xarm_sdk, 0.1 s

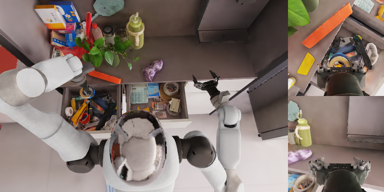R 426 -360 102, 94 22 -27, 23 -97 0, 102. L 370 293 35, 0 0 -100, -87 -50 0, 70. Camera -42 -12 1036, 34 -1 -94, -5 -100 0
right.set_servo_cartesian([425.7, -360.0, 101.9, 179.1, -74.6, 13.9])
right.set_gripper_position(850)
left.set_servo_cartesian([369.7, 292.5, 34.9, -179.8, 0.0, -60.3])
left.set_gripper_position(583)

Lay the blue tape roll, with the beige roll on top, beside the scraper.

left.set_servo_cartesian([369.2, 293.4, 34.1, -180.0, 0.1, -60.3])
left.set_gripper_position(248)
